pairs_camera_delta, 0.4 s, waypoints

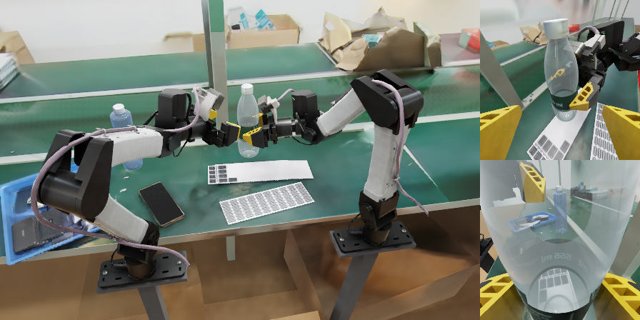R 24 -89 1023, -98 8 17, 10 -59 80, 63. L -43 -107 937, 71 -22 67, 68 47 -57, 93. Camera 754, 0 -77 -64

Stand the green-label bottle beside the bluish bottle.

R: position x=-11 y=-9 z=-11 rotation rx=+3.2 ry=-3.6 rz=-1.0 grip=-10 | L: position x=+0 y=+0 z=+0 grip=+1
